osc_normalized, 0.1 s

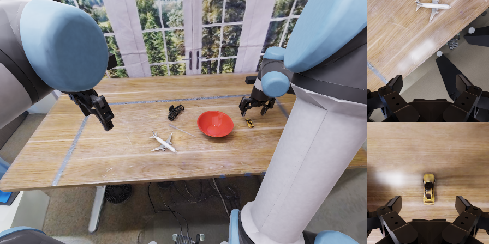R 555 -320 66, 0 0 -100, 0 -100 0, 85. L 330 243 308, 0 -2 -100, -66 -75 1, 85. Camera 0 46 623, 69 -5 -72, -8 -100 -1

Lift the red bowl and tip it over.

[-0.002, -0.001, 0.000, 0.000, 0.000, 0.000, -0.99, 0.000, 0.000, 0.000, 0.000, 0.000, 0.000, -1.00]
